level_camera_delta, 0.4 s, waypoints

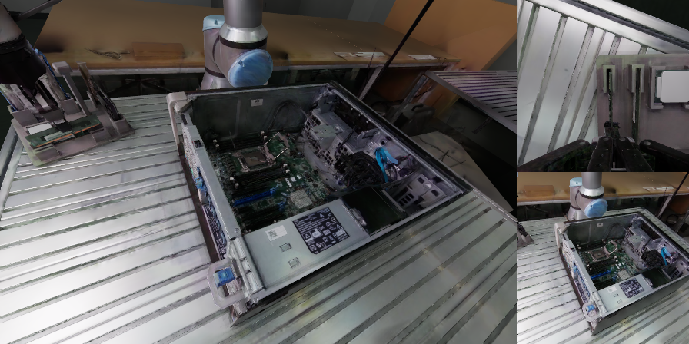R -388 337 376, 5 100 5, -72 0 69, 2. Camera 409, 12 74 66, 99 -15 0

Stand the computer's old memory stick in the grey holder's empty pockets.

R500507500500500500498
